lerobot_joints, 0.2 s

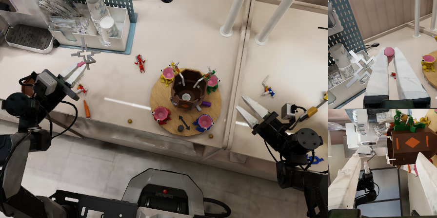R joints 5 115 -34 -75 43 82, 427 -169 209, 64 76 -9, -6 -6 -100, 70. L joints 13 107 -33 -82 -44 5, 434 309 286, 86 -50 3, -49 -85 -18, 12. Camera 164 24 935, 27 5 -96, 17 -99 0
{"right_j1.pos": 4.8, "right_j2.pos": 115.4, "right_j3.pos": -34.1, "right_j4.pos": -74.7, "right_j5.pos": 43.0, "right_j6.pos": 81.8, "right_grip.pos": 71, "left_j1.pos": 13.3, "left_j2.pos": 107.2, "left_j3.pos": -33.2, "left_j4.pos": -82.4, "left_j5.pos": -43.6, "left_j6.pos": 5.4, "left_grip.pos": 12}

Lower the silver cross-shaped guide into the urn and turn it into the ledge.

{"right_j1.pos": 4.8, "right_j2.pos": 115.4, "right_j3.pos": -34.1, "right_j4.pos": -74.7, "right_j5.pos": 43.0, "right_j6.pos": 81.8, "right_grip.pos": 72, "left_j1.pos": 4.7, "left_j2.pos": 100.5, "left_j3.pos": -32.6, "left_j4.pos": -74.1, "left_j5.pos": -46.3, "left_j6.pos": 8.6, "left_grip.pos": 0}
